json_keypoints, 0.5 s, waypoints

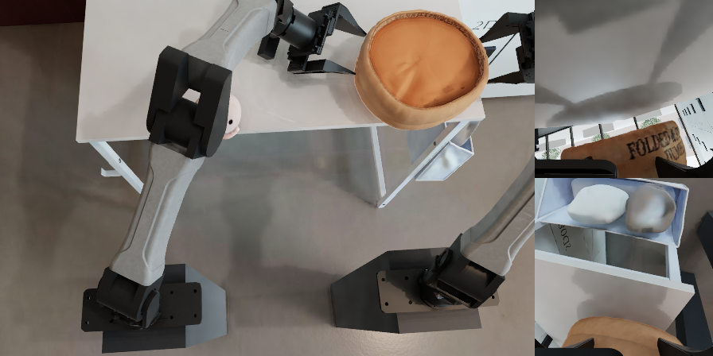R 394 -384 81, 18 39 -90, -97 -7 -23, 74. L 432 -152 74, -13 -78 -61, 90 -35 27, 74. Camera -35 38 789, 31 -1 -95, -6 -100 0
{"right": {"points": [372.2, -430.1, 189.1, 439.7, -380.1, 91.4, 348.7, -386.9, 70.0]}, "left": {"points": [446.9, -58.6, 147.3, 473.8, -168.6, 86.0, 389.9, -135.4, 61.1]}}

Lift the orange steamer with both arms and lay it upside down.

{"right": {"points": [376.9, -404.7, 165.0, 438.1, -344.3, 69.0, 346.3, -352.1, 51.4]}, "left": {"points": [425.0, -95.8, 136.1, 454.2, -197.8, 63.2, 370.8, -162.4, 40.1]}}
